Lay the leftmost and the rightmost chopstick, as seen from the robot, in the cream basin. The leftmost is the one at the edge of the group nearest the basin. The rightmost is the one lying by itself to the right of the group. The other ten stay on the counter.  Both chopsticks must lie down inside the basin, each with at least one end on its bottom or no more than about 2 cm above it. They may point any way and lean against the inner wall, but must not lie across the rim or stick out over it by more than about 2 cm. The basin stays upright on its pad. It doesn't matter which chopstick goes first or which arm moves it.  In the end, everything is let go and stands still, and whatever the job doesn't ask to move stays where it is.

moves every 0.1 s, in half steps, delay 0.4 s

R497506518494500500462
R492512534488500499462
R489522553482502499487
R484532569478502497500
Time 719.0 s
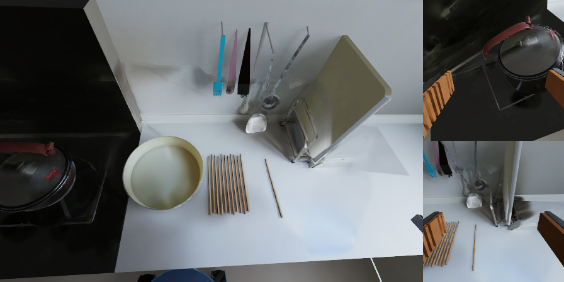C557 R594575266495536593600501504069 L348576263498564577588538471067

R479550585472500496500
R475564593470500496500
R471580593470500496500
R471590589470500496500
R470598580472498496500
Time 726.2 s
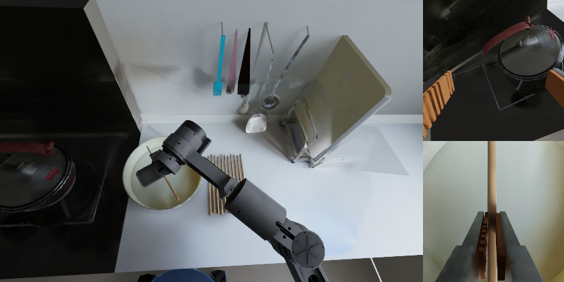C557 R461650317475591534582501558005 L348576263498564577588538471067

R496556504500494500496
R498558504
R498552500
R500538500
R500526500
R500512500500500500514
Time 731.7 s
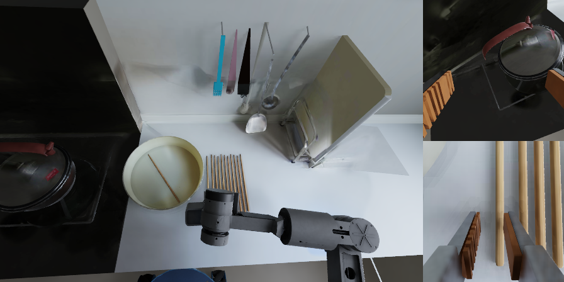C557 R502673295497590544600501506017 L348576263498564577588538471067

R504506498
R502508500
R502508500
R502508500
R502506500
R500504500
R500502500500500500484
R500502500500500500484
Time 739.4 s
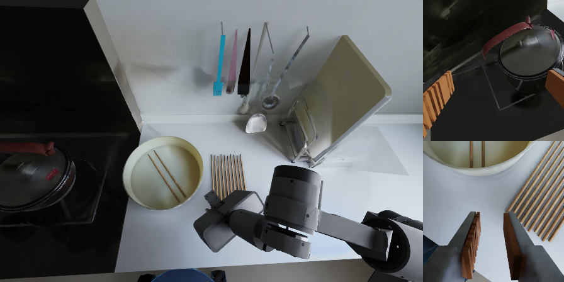C557 R503631281474591533579501561017 L348576263498564577588538471067

hold
hold
hold
hold
hold
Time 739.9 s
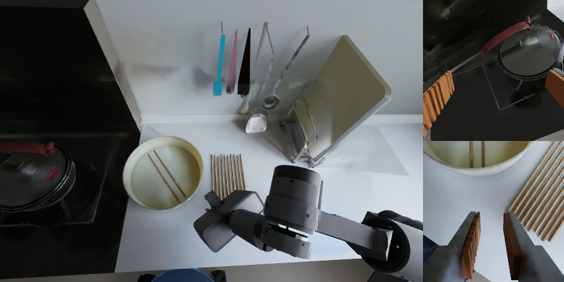C557 R503631281474591533579501561017 L348576263498564577588538471067

done
